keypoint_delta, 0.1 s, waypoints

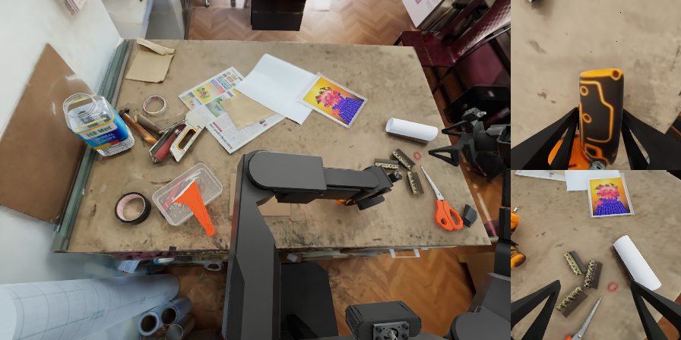R 594 608 365, -49 76 42, 65 0 76, 99. L 354 714 222, 15 99 7, 35 2 -94, 55. Base. Camera 765, 3 92 39, 100 -4 0

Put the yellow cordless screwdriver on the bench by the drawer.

R500501500499499500498499501 L506504500485499539513500461 B500500500
